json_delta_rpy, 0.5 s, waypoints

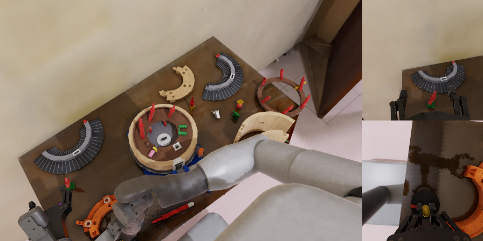R 276 139 64, -3 33 -94, 100 9 0, 12. L 469 216 213, 96 -15 -25, -16 -99 -1, 72. Camera 130 48 901, 37 -31 -88, -65 -76 0

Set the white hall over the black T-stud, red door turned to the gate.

{"right": {"position": {"x": 73.0, "y": -123.2, "z": 95.7}, "rotation": {"roll": 23.5, "pitch": 10.0, "yaw": -19.0}, "grip": 0.00}, "left": {"position": {"x": 0.0, "y": -0.2, "z": 0.1}}}
